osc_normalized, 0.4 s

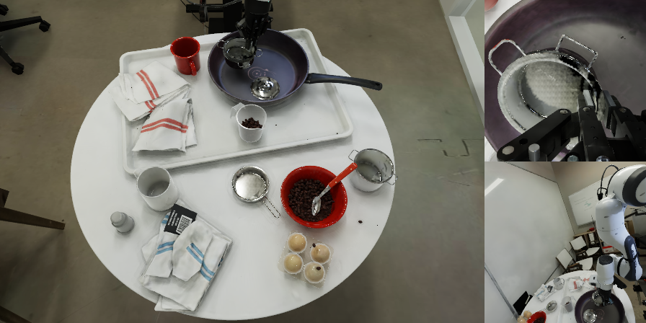R 420 48 80, 23 -11 -97, -58 78 -23, 11. Camera 1179 8 769, -46 1 -89, 1 100 1

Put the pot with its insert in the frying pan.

[-0.022, 0.004, -0.088, -0.002, -0.004, -0.003, 0.99]
